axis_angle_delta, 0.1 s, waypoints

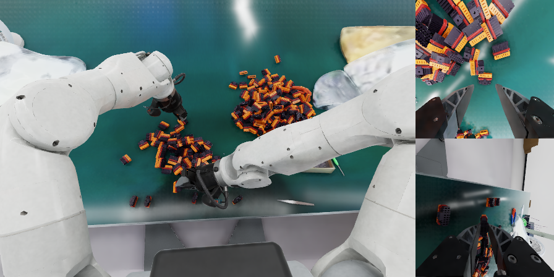R 276 83 79, 2 77 -64, 4 63 77, 14. L 551 92 62, 12 -16 -98, 78 62 -1, 43. Camera 85 10 713, 48 -3 -88, -6 -100 0

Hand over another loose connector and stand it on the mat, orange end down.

right position: -1.4 0.5 -0.9; rotation: -0.94 0.18 -0.28 8.8; gripper: 0.7
left position: 0.1 -0.1 -0.5; rotation: -0.26 -0.97 0.03 0.2; gripper: 4.4
